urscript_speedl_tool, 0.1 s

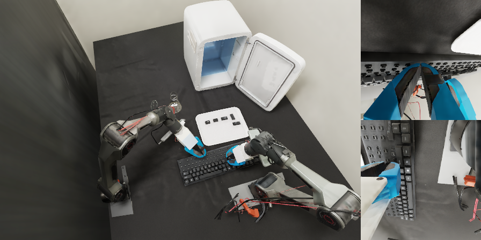R 224 904 283, -7 99 9, 28 11 -95, 13. L 95 924 310, 56 73 -38, 72 -22 65, 0. Camera 955, -1 88 48, 100 2 0

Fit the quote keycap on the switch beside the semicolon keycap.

speedl(in_tool([-0.003, 0.001, 0.006, -0.03, 0.01, 0.02]), a=5) # right
rq_move(240) # right
speedl(in_tool([0.000, 0.000, 0.000, 0.00, 0.00, 0.00]), a=5) # left
rq_move(255) # left
